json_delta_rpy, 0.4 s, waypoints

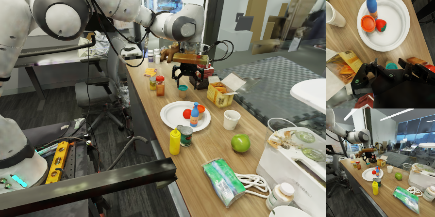R 698 150 80, -6 -9 -99, -86 51 1, 73. Camera 361 -532 505, 25 77 -59, 95 -31 0

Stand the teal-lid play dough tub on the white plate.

{"arm": {"position": {"x": 4.8, "y": 52.6, "z": -9.7}, "rotation": {"roll": 5.2, "pitch": -2.8, "yaw": 0.8}, "grip": 0.88}}
